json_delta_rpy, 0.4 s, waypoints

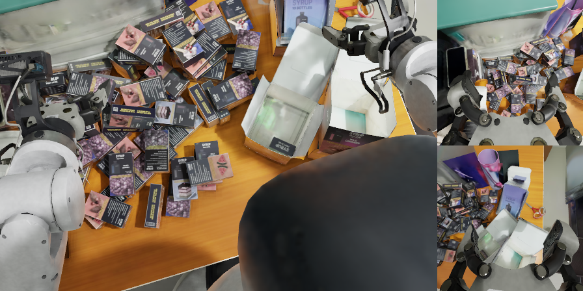R 464 -250 319, 82 10 -57, 12 -99 0, 121. L 461 249 334, 81 -11 -58, -13 -99 0, 121. Camera 165 76 1022, 20 -5 -98, -26 -97 0

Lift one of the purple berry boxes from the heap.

{"left": {"position": {"x": -8.8, "y": -13.5, "z": -33.3}, "rotation": {"roll": 0.0, "pitch": 1.1, "yaw": -1.7}, "grip": 0.89}}
